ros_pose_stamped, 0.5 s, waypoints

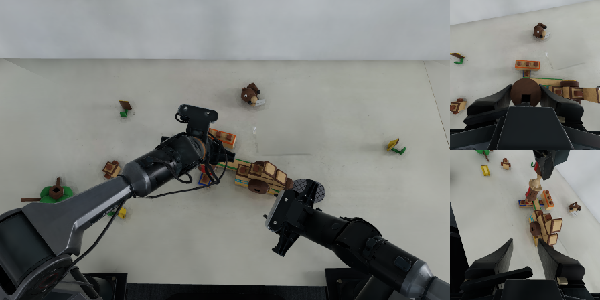R 180 -105 150, 45 47 -76, 85 -47 22, 45. L 325 57 163, 49 -11 -87, -24 -97 -1, 47. Camera 2 2 849, 42 1 -91, 1 -100 0
right_pose: {position: {x: 0.1805, y: -0.1052, z: 0.1501}, orientation: {x: -0.788, y: -0.507, z: -0.340, w: 0.081}}
right_gripper: {position: 0.0449}
left_pose: {position: {x: 0.3245, y: 0.0569, z: 0.1635}, orientation: {x: 0.959, y: -0.118, z: 0.256, w: 0.028}}
left_gripper: {position: 0.0472}

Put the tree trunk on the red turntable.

right_pose: {position: {x: 0.1804, y: -0.1050, z: 0.1502}, orientation: {x: -0.788, y: -0.507, z: -0.340, w: 0.081}}
left_pose: {position: {x: 0.3245, y: 0.0549, z: 0.1613}, orientation: {x: 0.959, y: -0.122, z: 0.256, w: 0.029}}
left_gripper: {position: 0.0029}
